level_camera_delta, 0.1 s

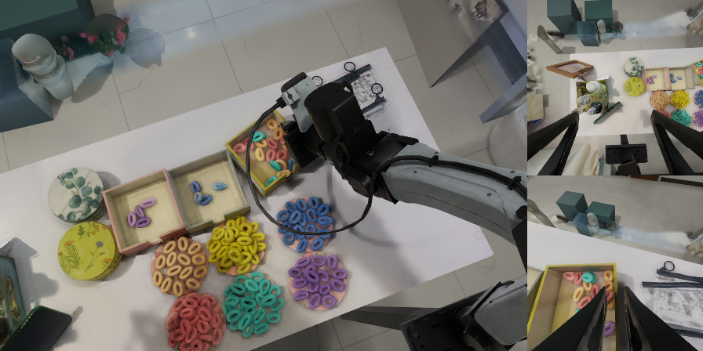R 47 689 309, -45 69 57, 79 0 62, 25. L -377 440 -1, -16 88 45, 95 1 32, 98. Camera 759, 0 96 29, 100 0 0

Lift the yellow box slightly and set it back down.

R499505499499497500499 L500500500500500500501
